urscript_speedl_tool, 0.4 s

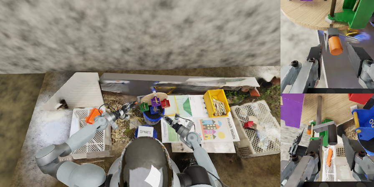R 128 1089 371, -70 21 68, 34 94 6, 29. L -55 1069 448, 79 14 60, -11 99 -8, 35. Camera 1267, -1 90 44, 100 2 0

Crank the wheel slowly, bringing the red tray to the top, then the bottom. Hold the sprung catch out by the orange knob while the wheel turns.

speedl(in_tool([0.004, 0.000, 0.005, 0.00, 0.00, 0.00]), a=5) # right
rq_move(172) # right
speedl(in_tool([0.000, 0.001, 0.005, 0.00, 0.00, 0.00]), a=5) # left
rq_move(155) # left
